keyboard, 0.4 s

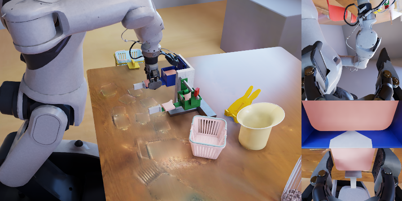R 9 715 1114, 4 100 2, 34 0 -94, 69. L -66 467 1340, 8 53 -85, 98 -18 -2, 84. Camera 822, 0 59 81, 100 0 0

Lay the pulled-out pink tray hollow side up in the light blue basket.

R> r12 x24
